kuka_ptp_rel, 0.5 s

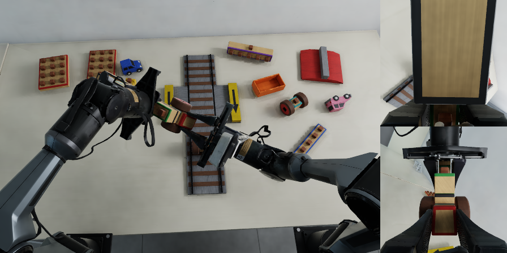R joints 39 100 -32 -24 -68 -20, 277 30 221, 47 88 7, 73 -44 53, 35. L joints -28 84 -72 -4 53 -85, 317 116 241, 45 -27 -85, 72 -45 53, 31. Camera -25 34 827, 43 -1 -90, -3 -100 0

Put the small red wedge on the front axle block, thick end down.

R: PTP_REL {A1 0.33, A2 -0.36, A3 0.39, A4 0.15, A5 -0.18, A6 -0.06}
R: GRIP(55.4)
L: PTP_REL {A1 -0.38, A2 0.15, A3 -0.16, A4 0.28, A5 -0.01, A6 -0.50}
L: GRIP(0.0)
